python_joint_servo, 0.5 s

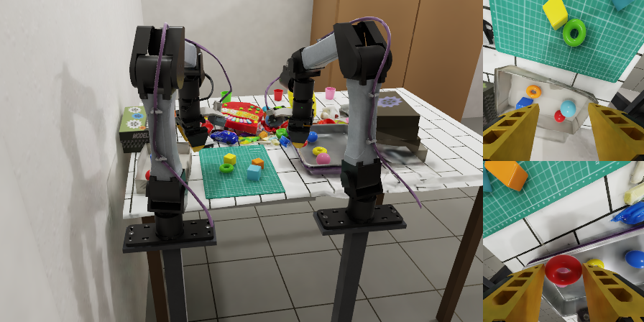R joints 14 100 72 -61 0 -54, 303 -154 78, 2 0 -100, 93 -36 1, 46. L joints -13 91 69 -66 0 59, 274 167 107, 3 -1 -100, -95 -30 -2, 64. Camera -756 165 603, 87 -12 -48, -13 -99 0
right.servo_j([0.250, 1.740, 1.253, -1.067, 0.001, -0.951])
right.gripper.move(0.046)
left.servo_j([-0.229, 1.587, 1.205, -1.159, 0.004, 1.037])
left.gripper.move(0.064)

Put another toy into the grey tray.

right.servo_j([-0.214, 1.741, 1.149, -0.913, 0.007, -1.747])
right.gripper.move(0.000)
left.servo_j([-0.514, 1.802, 1.392, -1.144, 0.000, 0.316])
left.gripper.move(0.065)
